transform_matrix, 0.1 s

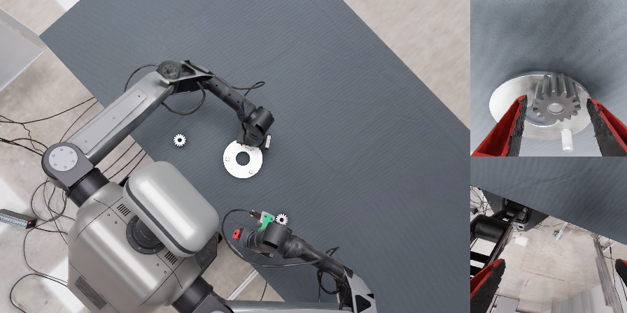R 147 -229 185, -32 -2 -95, 35 -93 -9, 99. L 373 -17 34, -18 -11 -98, 55 -84 0, 56. Camera 267 -36 1303, 3 3 -100, 71 -70 1
right matrix: 0.883 0.347 -0.316 0.147 0.359 -0.933 -0.021 -0.229 -0.303 -0.095 -0.948 0.185; gripper: 0.099
left matrix: 0.817 0.549 -0.179 0.373 0.537 -0.836 -0.113 -0.017 -0.211 -0.004 -0.977 0.034; gripper: 0.056

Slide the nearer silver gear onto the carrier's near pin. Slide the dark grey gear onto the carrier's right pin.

left matrix: 0.810 0.557 -0.180 0.373 0.547 -0.830 -0.108 -0.011 -0.210 -0.011 -0.978 0.062; gripper: 0.058
